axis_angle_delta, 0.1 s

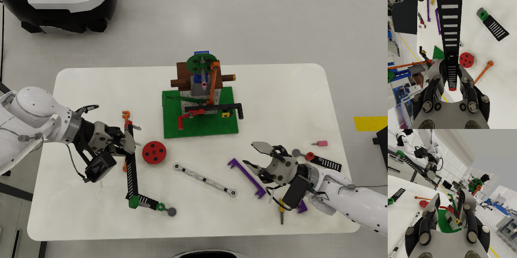R 389 -96 244, 33 87 35, 71 -48 52, 39. L 438 206 194, -14 -71 -69, -35 69 -64, 25. Camera 186 53 897, 39 -2 -92, -6 -100 0

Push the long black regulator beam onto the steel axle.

right position: -1.0 3.4 -0.1; rotation: -0.10 -0.74 0.66 5.8; gripper: 4.0
left position: -1.0 -3.4 1.0; rotation: -0.93 0.26 0.26 5.7; gripper: 0.0
